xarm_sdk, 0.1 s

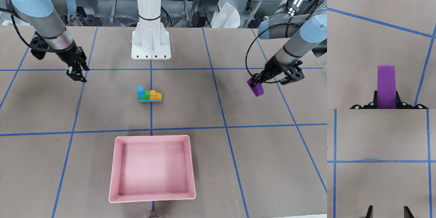R 388 -297 186, -1 -1 -100, -100 2 1, 60. L 426 527 137, 0 0 -100, 25 -97 0, 32. Camera 807 6 707, -41 7 -91, 6 100 5
right.set_servo_cartesian([388.3, -297.0, 185.6, 179.5, -0.3, -91.3])
right.set_gripper_position(581)
left.set_servo_cartesian([425.8, 526.7, 137.4, 180.0, -0.1, 14.3])
left.set_gripper_position(308)

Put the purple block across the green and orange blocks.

right.set_servo_cartesian([377.1, -365.6, 193.6, 179.5, -0.3, -91.3])
right.set_gripper_position(580)
left.set_servo_cartesian([423.9, 405.7, 147.1, 180.0, -0.1, 32.7])
left.set_gripper_position(0)
